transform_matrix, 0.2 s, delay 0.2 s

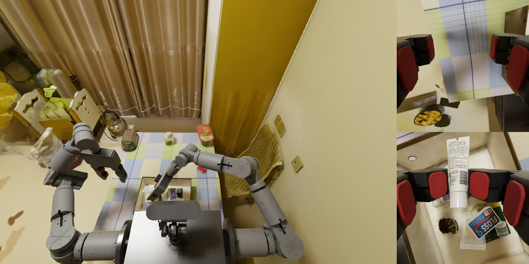R 339 181 604, 7 41 -91, 92 -37 -10, 3. L 400 429 667, -1 0 -100, -20 -98 0, 106. Camera -122 -49 1695, 66 -4 -75, -2 -100 3
right matrix: 0.376 0.924 0.069 0.339 0.833 -0.370 0.412 0.181 0.407 -0.097 -0.908 0.604; gripper: 0.003
left matrix: 0.980 -0.199 -0.006 0.400 -0.199 -0.980 -0.002 0.429 -0.006 0.003 -1.000 0.667; gripper: 0.106

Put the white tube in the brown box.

right matrix: 0.334 0.940 0.066 0.336 0.847 -0.330 0.416 0.180 0.413 -0.083 -0.907 0.542; gripper: 0.000
left matrix: 0.980 -0.200 -0.008 0.400 -0.200 -0.980 -0.003 0.429 -0.007 0.004 -1.000 0.667
